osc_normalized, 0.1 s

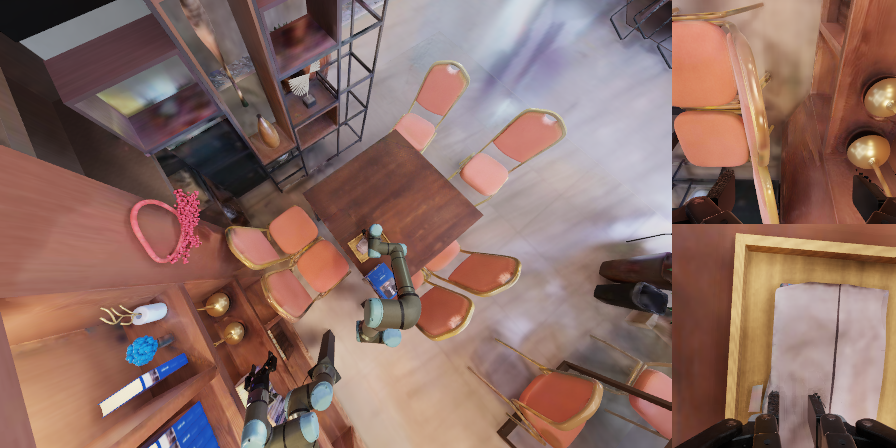R 536 -528 54, 0 1 -100, -100 -4 0, 24. L 370 311 431, 49 0 -87, -1 100 -1, 87. Camera 488 -211 1445, 19 -14 -97, -59 -80 0

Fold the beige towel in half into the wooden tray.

[-0.001, 0.001, 0.029, 0.000, 0.000, 0.000, -0.48, 0.000, 0.000, 0.000, 0.000, 0.000, 0.000, -0.99]
